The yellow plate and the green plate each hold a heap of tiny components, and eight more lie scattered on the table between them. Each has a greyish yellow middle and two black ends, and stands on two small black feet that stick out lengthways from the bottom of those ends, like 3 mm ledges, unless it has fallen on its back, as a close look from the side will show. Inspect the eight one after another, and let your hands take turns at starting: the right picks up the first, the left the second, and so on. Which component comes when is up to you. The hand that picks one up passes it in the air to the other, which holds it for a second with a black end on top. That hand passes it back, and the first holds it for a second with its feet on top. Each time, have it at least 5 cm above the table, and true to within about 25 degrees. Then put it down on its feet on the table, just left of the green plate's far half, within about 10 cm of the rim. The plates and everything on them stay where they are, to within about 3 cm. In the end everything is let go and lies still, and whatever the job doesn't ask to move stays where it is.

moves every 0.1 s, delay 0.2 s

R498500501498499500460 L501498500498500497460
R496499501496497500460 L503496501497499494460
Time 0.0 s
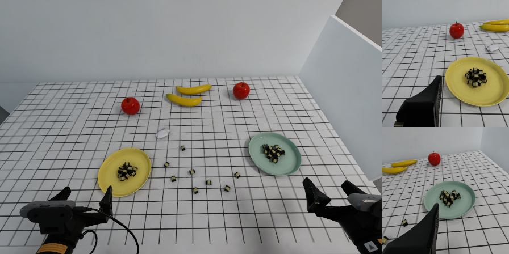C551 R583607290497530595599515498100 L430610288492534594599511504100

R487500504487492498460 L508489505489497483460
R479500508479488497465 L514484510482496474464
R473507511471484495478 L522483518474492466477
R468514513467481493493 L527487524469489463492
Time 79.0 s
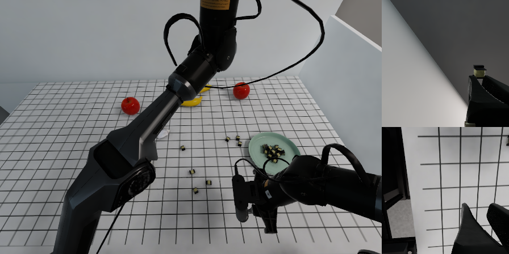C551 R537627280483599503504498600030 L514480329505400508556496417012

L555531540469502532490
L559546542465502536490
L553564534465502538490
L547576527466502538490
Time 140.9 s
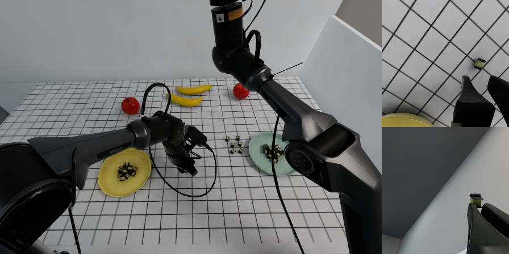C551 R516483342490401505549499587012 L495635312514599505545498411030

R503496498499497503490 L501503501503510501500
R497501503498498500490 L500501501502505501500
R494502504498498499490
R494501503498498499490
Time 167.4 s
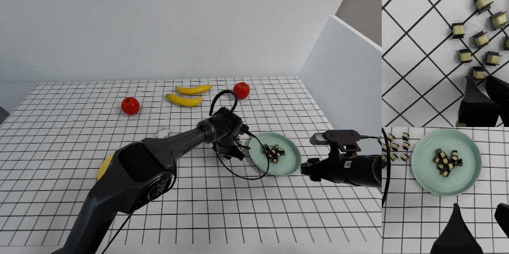C551 R583613302498588548600501502052 L527642330510599514575501434023

L429442485496491504529
L420447480497489503515
L417453476497488503500
L417457473498487502500
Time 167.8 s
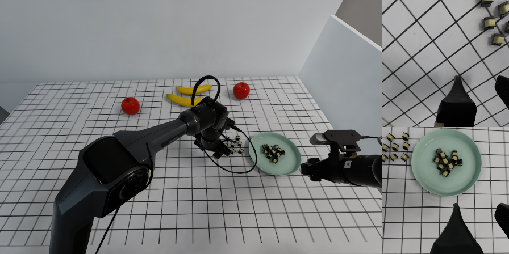C551 R583613302498588548600501502052 L504630325503600508581502442052

L418459472499486501500
L428464473501487500500
L438468475502488499500
L460475482502492499500
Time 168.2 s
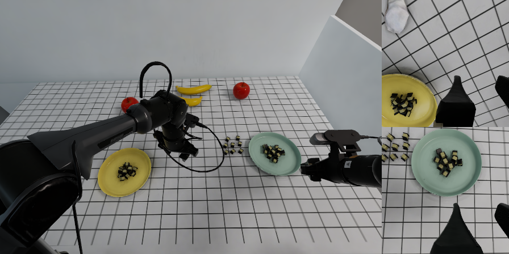C551 R583613302498588548600501502052 L478621317499600506590503456052

L476480488502495499500
L489484493502498499500
L495486494
L497487496
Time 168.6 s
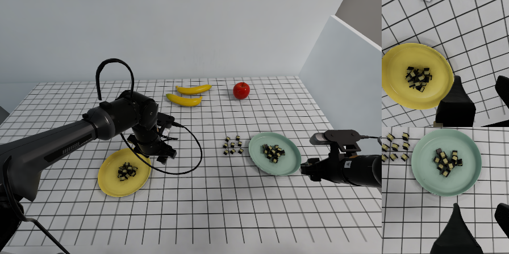C551 R583613302498588548600501502052 L470618314499600506592503461052

L497487496
L498486496
L498486497
L498489497
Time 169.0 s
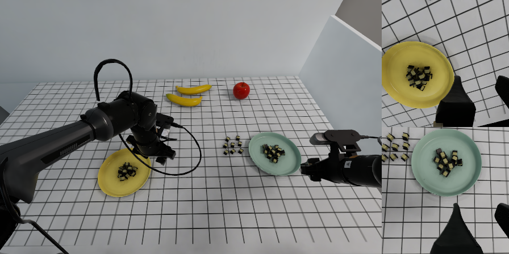C551 R583613302498588548600501502052 L470617313499600507592503461052

L499494498
L500497500
hold
hold
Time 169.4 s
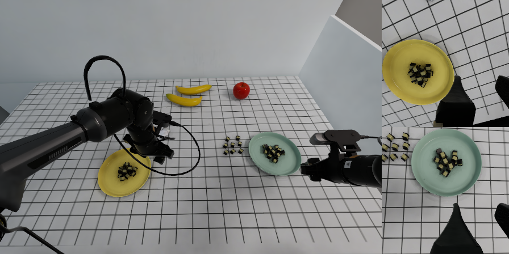C551 R583613302498588548600501502052 L469615312500600508592503461052

hold
hold
hold
hold
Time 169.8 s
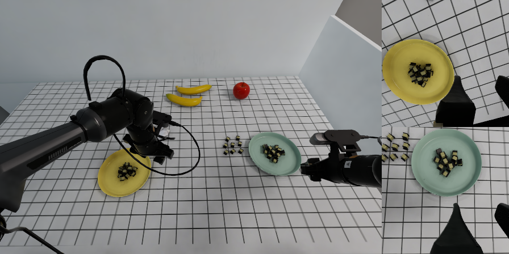C551 R583613302498588548600501502052 L469615312500600508592503461052

hold
hold
hold
hold
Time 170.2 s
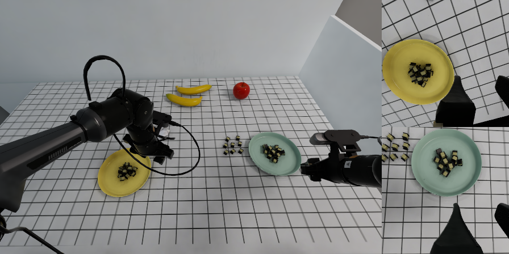C551 R583613302498588548600501502052 L469615312500600508592503461052

hold
hold
hold
hold
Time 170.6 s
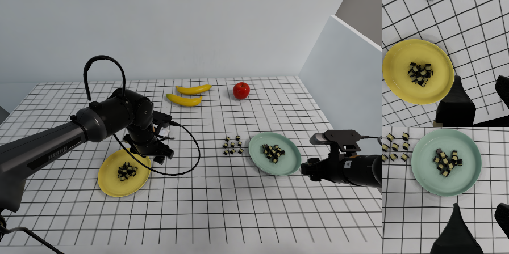C551 R583613302498588548600501502052 L469615312500600508592503461052

done
